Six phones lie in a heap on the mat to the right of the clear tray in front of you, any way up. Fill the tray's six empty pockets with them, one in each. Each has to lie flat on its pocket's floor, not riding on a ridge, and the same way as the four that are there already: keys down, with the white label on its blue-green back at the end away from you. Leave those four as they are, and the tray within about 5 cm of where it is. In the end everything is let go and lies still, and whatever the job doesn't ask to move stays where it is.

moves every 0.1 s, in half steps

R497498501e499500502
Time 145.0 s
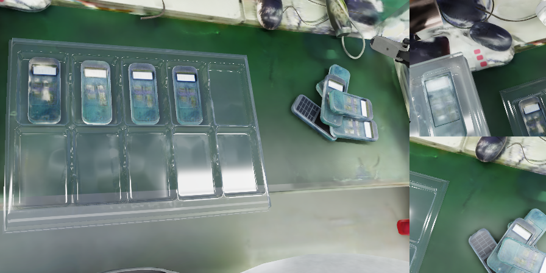C563 R621610346466556575592502540121e656624239 L453603350514554583599498485121e456618238

R492496502500498500500e502498505
R481490505503494499500e500496512
R470486508504490497500e502494517
R460480510505488498500e502490524
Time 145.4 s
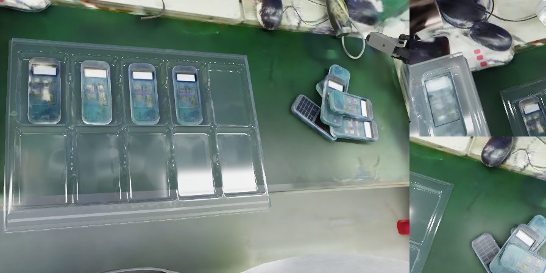C563 R617608347463556575590501544121e656623242 L453603350514554583599498485121e456618238

R452474512506486497500e505488528
R444470510507484495500e505484535
R437468510508482493500e506480538
R433466508508480493500e508478543
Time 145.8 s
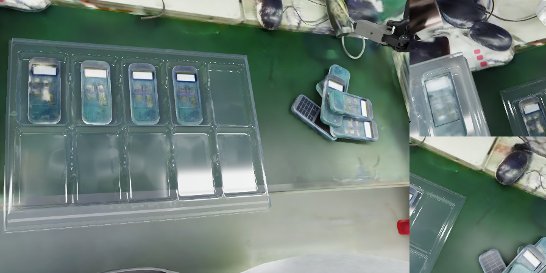C563 R606603349457554573584496554121e657620249 L453603350514554583599498485121e456618238

R430466506509478492500e508474546
R428464505510478490500e508468546
R427466503509478489500e509464549
R429468499510478487500e511458550
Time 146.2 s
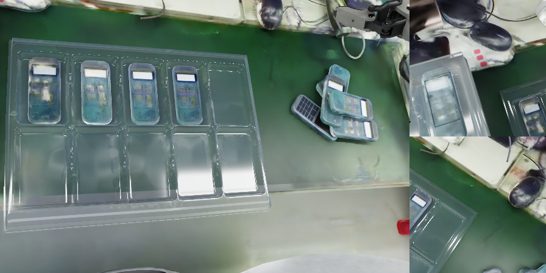C563 R591597350449553568575487565121e659614258 L453603350514554583599498485121e456618238

R432472498511478485500e513454546
R436478496510478483500e513448546
R444482494509480480500e514444545
R453486494508480477500e516438541
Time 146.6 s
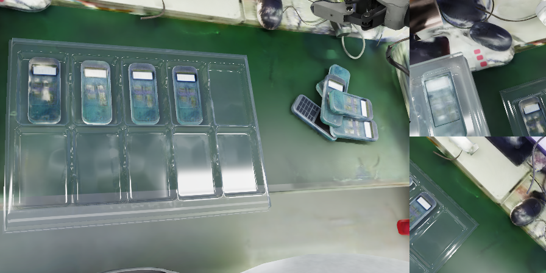C563 R579593349446555564562475574121e661604266 L453603350514554583599498485121e456618238

R464492496508482477500e516434537
R475498500507486476500e517432530
R486504501505490475500e519430524
R500506504505492475500e520428518
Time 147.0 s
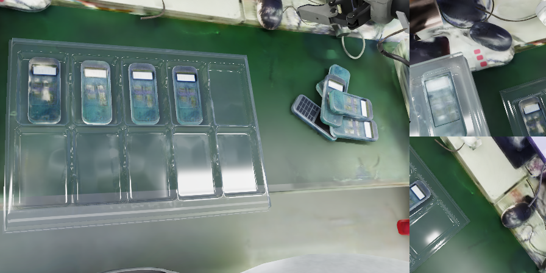C563 R573594348449561560549463579121e664591272 L453603350514554583599498485121e456618238

R514508508505494475500e522430510
R529512514503498474500e521430503
R541514516502502476500e523430497
R555512520501506478500e525432489
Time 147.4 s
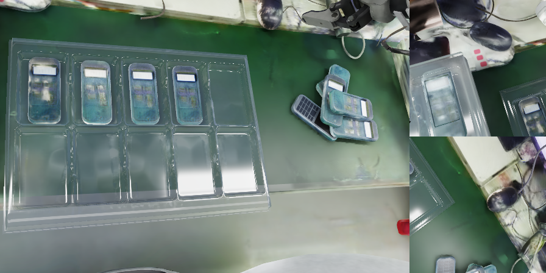C563 R579597350459568560541455579121e669578272 L453603350514554583599498485121e456618238

R569512520500508479500e524436481
R578510521499510481500e525440475
R587510521498514483500e524446470
R594508521498516487500e525452464
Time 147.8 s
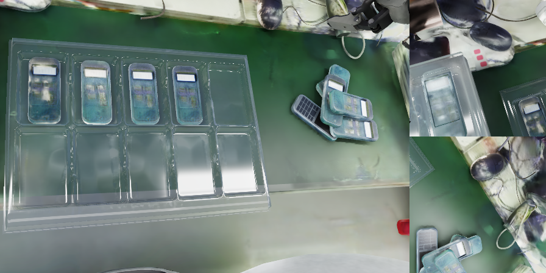C563 R594600354473574562541451577121e673566267 L453603350514554583599498485121e456618238

R599508517497518489500e525458459
R603508512497520494500e525466456
R603506510497520496500e524472454
R603508505496520500500e522480453
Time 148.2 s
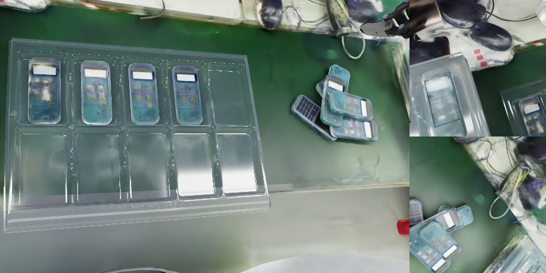C563 R613603356484577562548451573121e678560259 L453603350514554583599498485121e456618238

R598510500494520503500e519488453
R592512496494520506500e519494453
R584516494495520509500e518500455
R575520489494520510500e516508459
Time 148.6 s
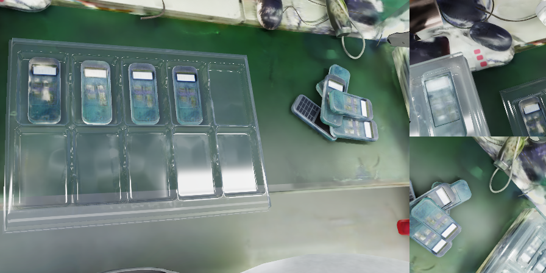C563 R631607354489579560560457568121e681559251 L453603350514554583599498485121e456618238

R566522489495518513500e514514462
R554524489496514516500e513518464
R544526488495514518500e510520469
R533528486495512518500e509524473
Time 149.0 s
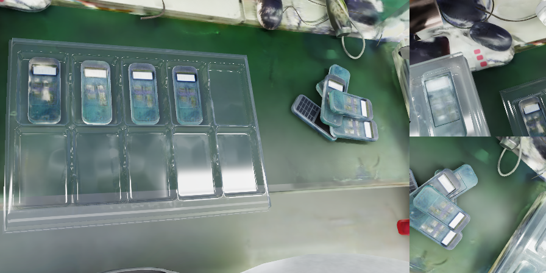C563 R641613352487580558570467563121e684563244 L453603350514554583599498485121e456618238

R522528489495510518500e506526478
R512530491495508518500e505526482
R505530491496506519500e503526486
R496532491496506519500e502528488
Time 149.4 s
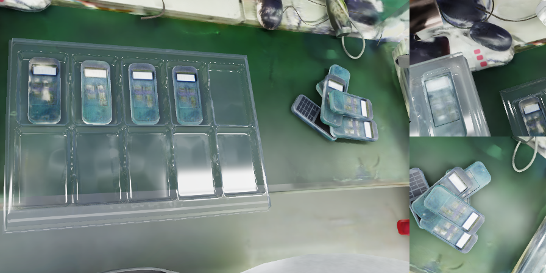C563 R642618350480580556577478560121e684568241 L453603350514554583599498485121e456618238

R491532492495504518500e501524494
R487530495496502516500e499522497
R484526496496502516500e498528499
R478518499497500514500e497532501
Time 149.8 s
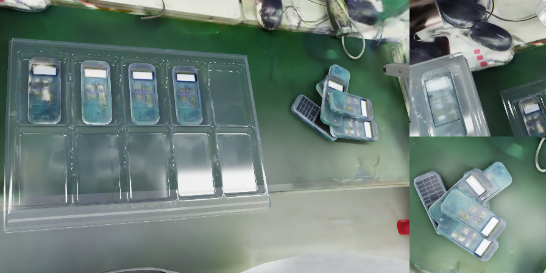C563 R640625348472580553580488559121e684572240 L453603350514554583599498485121e456618238

R472510505498500515500e497524505
R472508505499498513500e497514505
R478510502499498511500e497512505
R478510502500498509500e498514503
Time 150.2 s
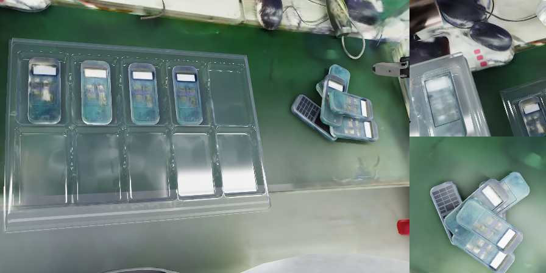C563 R635628348465578552580496560121e684576241 L453603350514554583599498485121e456618238

R481508501501500507500e498512503
R484506500499500506500e498510503
R487506499e498506503
R493502501e498504503
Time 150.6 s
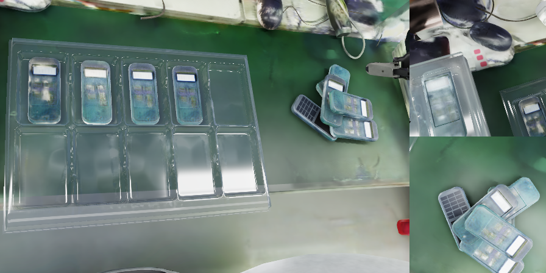C563 R632629348463577551580498560121e683577241 L453603350514554583599498485121e456618238

Re499502502
hold
hold
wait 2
R500512500500496500492 L518512492497498501485
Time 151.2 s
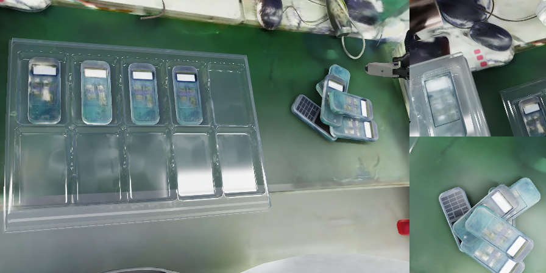C563 R632629348463577551580499560120e683578242 L453603350513554583599498485119e456618237

R501526498498494499492 L535524483495498502485
R505540498497494498483 L552534477492498502473e490506469
R506544497497492498487 L553536475490498501481e480500466
R512544495495490497473 L554538473489500503475
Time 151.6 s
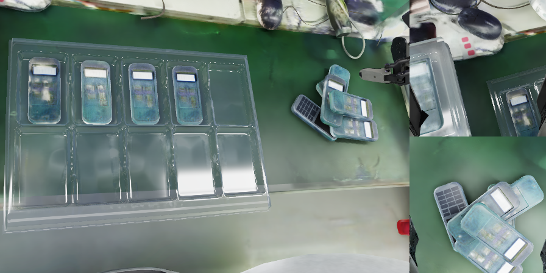C563 R633636348461579548576498565099e682582242 L462609346511559580599498488089e455619233

R516542493494488494480 L556538474491498504484
R524536490492486493480 L556536474492498502491e489500478
R529528489492484493490 L559538473490498501500e481494478
R535524490493484492494 L553538475491498504500
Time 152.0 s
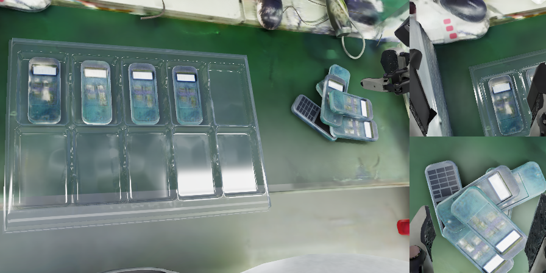C563 R638642346460583540568498573076e681585244 L473615341508564577600498491077e453619229

R535524490493482492500 L556538474491498504500
R530530492492484493500 L556536474490498501500e491494492
R525534493494486494500 L559536473490498501500e481488496
R515536494495490497500 L550532476491500504500
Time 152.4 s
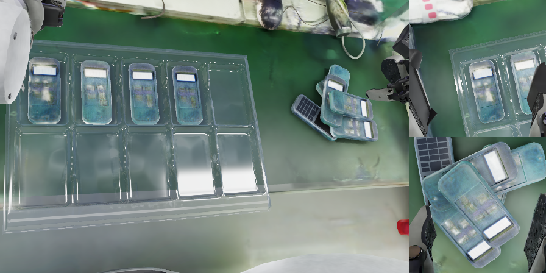C563 R644648344460586531560498580075e680588246 L483623336505569572600499494077e452619228

R509532496495492497500 L543526481494500503500
R506528497497494498500 L534520485495500502500
R503516499 L524512490e477482503
R501514498 L517508494e469474506
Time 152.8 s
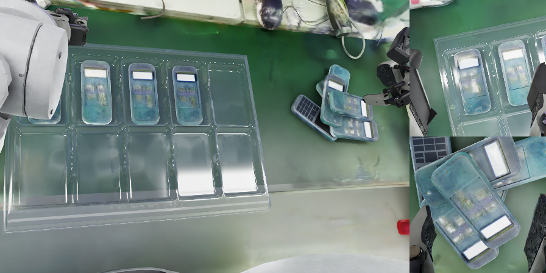C563 R645652344461587529557499582075e678591247 L489626333505571570600499494077e452618229

R499516497498496499500 L513508493498500503500
R500518496 L518510492
R499514497e501494503 L516506493
R501512498e503490504 L515506494498500499500e477478508
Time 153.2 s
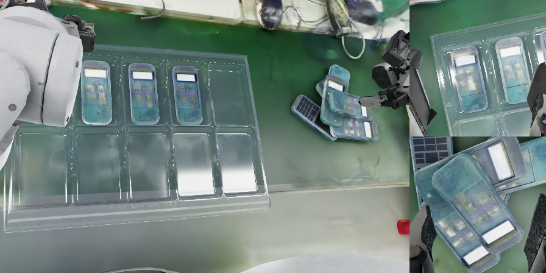C563 R645655343460587527556500583075e678591248 L492628332504572569600499495077e449616229

R505510498499498497500 L512508495e471472511
R507508499 L506506497498500503500
R503508499 L510506494
R501510498 L507504495
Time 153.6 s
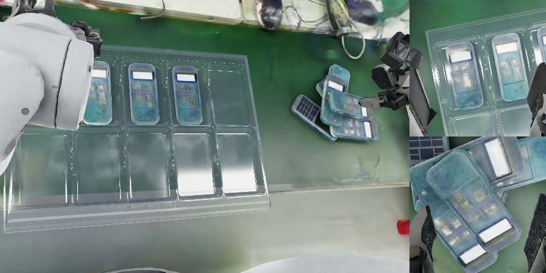C563 R646656344461588527555499583075e678591248 L493629331503573568600500495077e446613231

R499506497 L505502498e484484507
R500504496 Le484484507
R500504496
R499504497
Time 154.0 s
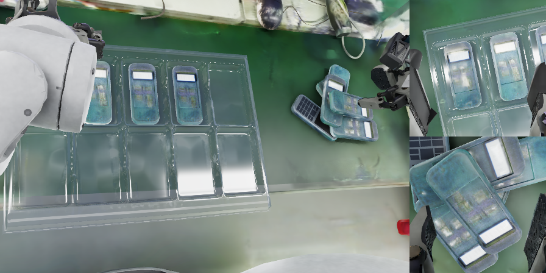C563 R646657343461588527555499583075e678591248 L494629331503573568600500495077e445611231

R499504497
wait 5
R505500498e501498498
R521502491498502499500e505492491
R546504484497508496500e513484482
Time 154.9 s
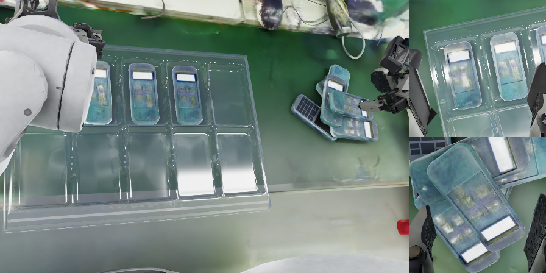C563 R648658342461588527556499583075e679590247 L494629331503573568600500495077e445611231

R566504477498510495500e517472473
R581502470498512495500e520460468
R595496466498512492500e522448469
R597488467497510489500e520438472
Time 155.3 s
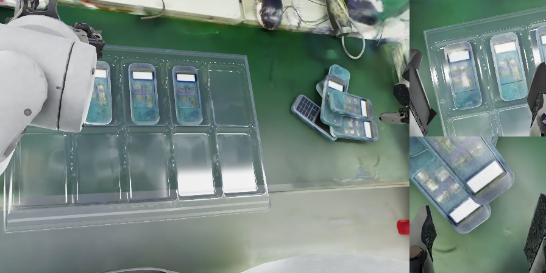C563 R663657336466590529561498579075e682582242 L494630331503573568600500495077e445611231

R591478473498506487500e517430482
R578470480499502486500e511422492
R559464492500498484500e506418506
R538462505502492485500e498418520
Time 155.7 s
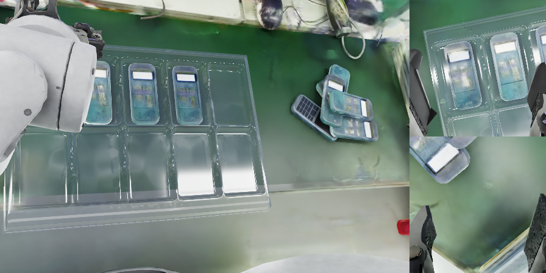C563 R676653333474593527561493579075e684571240 L494630331503573568600500495077e445611231

R506462522503486490500e489412540
R477466533501482494500e481394563
R444468546502474497500e469378588
R414476555501468498500e458362612
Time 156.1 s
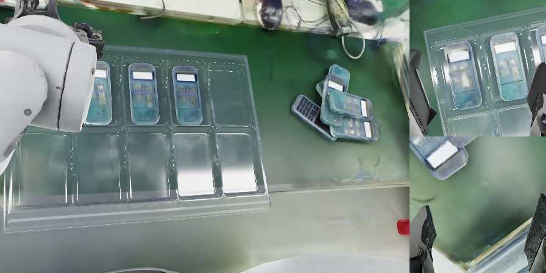C563 R673651334474594524555493583075e684572243 L494630331503573568600500495077e445611231

R388486556499462502500e446350628
R372496552498460503500e438342639
R377504539499468506500e433338632
R407514519496480507500e436336613
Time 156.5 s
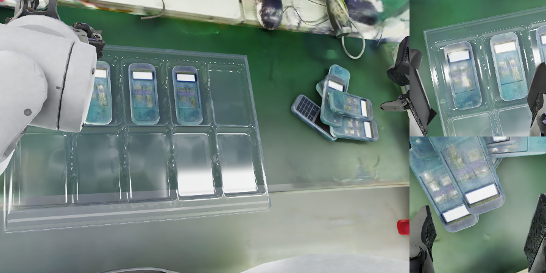C563 R652652342467593516535496593075e680575254 L494630331503573568600500495077e445611231

R433518506496486507500e439332601
R456514501497492505500e443328589
R482508499e449322579
R495500502e452320574
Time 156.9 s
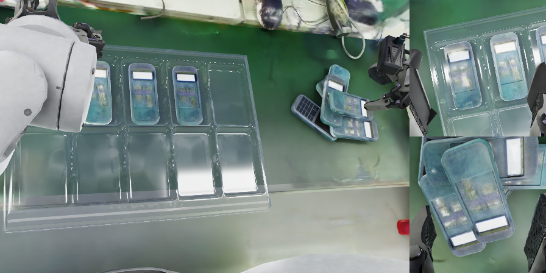C563 R645654342464592513531499595075e678576258 L494630331503573568600500495077e445611231

R498498503e452318574
R498498503e453318572
Re453318572
Re453318572
Re453318572
Re453318572
R500500500e500500500
R504502497499502502500e502502497
R509506492499504502500e503504490
R517512486498506503500e506506485
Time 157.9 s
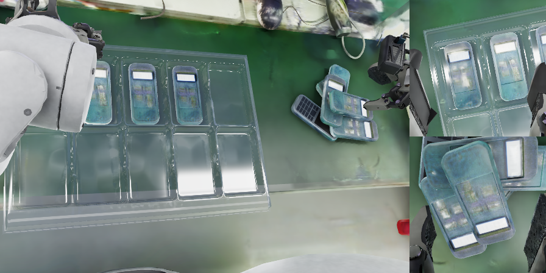C563 R645655341463592513532500595075e678577257 L494630331503573568600500495077e445611231

R527516481497510505500e507506479
R533518477497512505500e510506474
R540518474498512503500e512506470
R546518471498514503500e512502466
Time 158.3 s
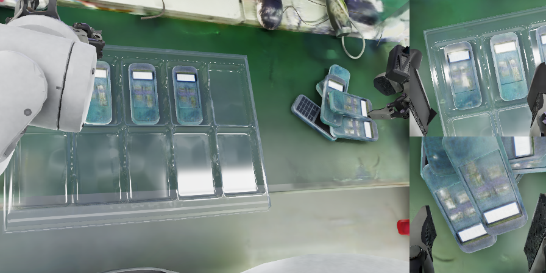C563 R650657338460590515539502592075e680578252 L494630331503573568600500495077e445611231

R554518466496516503500e513498464
R561514465497516501500e513494464
R567510467498516499500e513488464
R574504466497516496500e513482464
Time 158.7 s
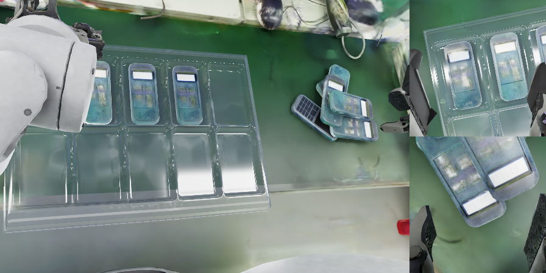C563 R661659332460590518548504588075e683576246 L494630331503573568600500495077e445611231

R576498467498516495500e512476466
R574490471501514494500e511472467
R575484473500512491500e509466473
R569478479500510488500e506464481
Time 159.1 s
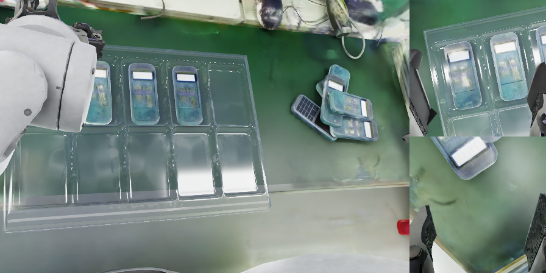C563 R675657327466591521555501583075e684571240 L494630331503573568600500495077e445611231

R562472487501506489500e504458489
R551468494501502489500e501452498
R542470498500500488500e498446508
R530470503499496486500e495444518
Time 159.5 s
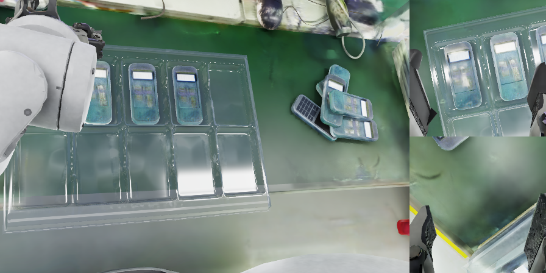C563 R683650327471593524557496582075e684563240 L494630331503573568600500495077e445611231

R515470513499492486500e491448525
R495476520500488488500e489458533
R480484528500484491500e486466538
R467490530499482493500e483472543
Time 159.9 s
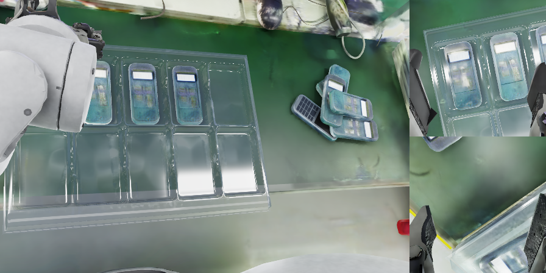C563 R681645332475594523549492587075e682556246 L494630331503573568600500495077e445611231

R453498531497482496500e482478547
R442506529497482498500e480484548
R431512528496482500500e480490548
R426518525497482501500e480496548
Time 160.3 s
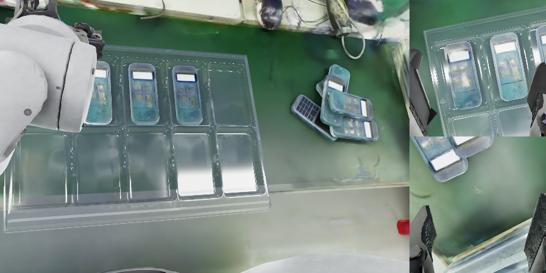C563 R669646338472594519539493592075e679553255 L494630331503573568600500495077e445611231

R422522520498482503500e479502546
R424526512495482504500e481506542
R426526509494482506500e480510539
R432524507494484506500e483512534
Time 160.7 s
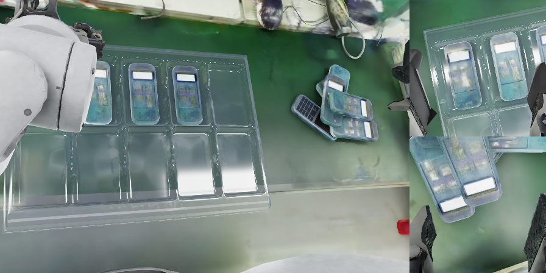C563 R654650341467593513528496596075e675554262 L494630331503573568600500495077e445611231

R441524503497488505500e486512529
R452520500497492505500e488510521
R464516498496492503500e491508516
R475508500e494504510
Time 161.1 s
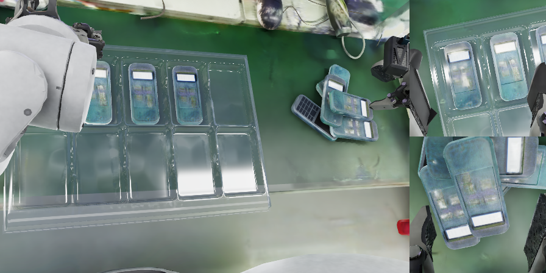C563 R646653342463592509523499597075e673556266 L494630331503573568600500495077e445611231

R488504500e497500505
R496502500
hold
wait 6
R506522497503490495500
